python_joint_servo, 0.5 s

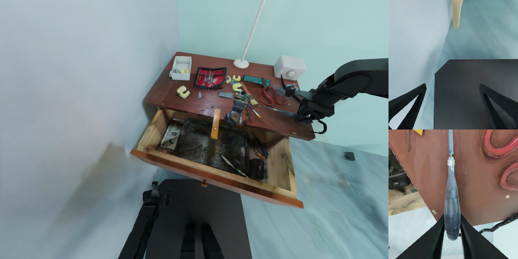R joints -93 72 111 -99 -79 28 72, 466 -387 39, -4 -2 -100, 83 -55 -3, 26. L joints -34 -4 -1 80 3 0 -15, 221 224 -363, 50 0 -86, -1 -100 -1, 99. Torso joints 140. Base. Camera 219 24 382, 50 0 -87, -1 -100 0
right.servo_j([-1.616, 1.252, 1.941, -1.731, -1.384, 0.483, 1.253])
right.gripper.move(0.026)
left.servo_j([-0.595, -0.067, -0.013, 1.391, 0.059, 0.001, -0.270])
left.gripper.move(0.099)
torso.move(0.140)
base.move(0.000, 0.000, 0.000)

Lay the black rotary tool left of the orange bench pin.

right.servo_j([-1.659, 1.262, 1.917, -1.740, -1.399, 0.492, 1.273])
right.gripper.move(0.015)
